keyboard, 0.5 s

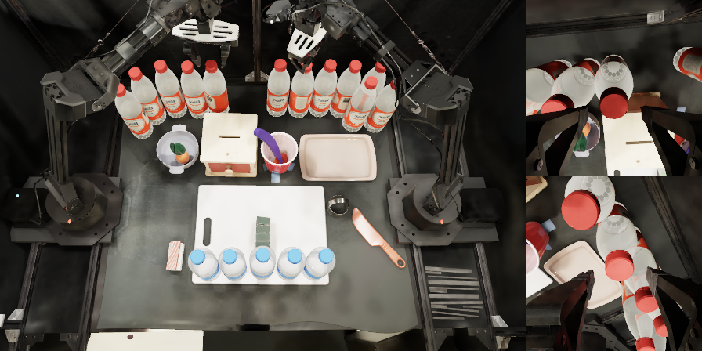R 122 784 622, 0 100 0, 51 0 86, 52. L -126 784 617, 1 100 0, 100 -1 -7, 51. Camera 1020, 1 93 37, 100 -1 0

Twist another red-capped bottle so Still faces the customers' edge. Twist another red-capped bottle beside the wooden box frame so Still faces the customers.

R> d1 f11 s1 x19 L> d1 f12 x18
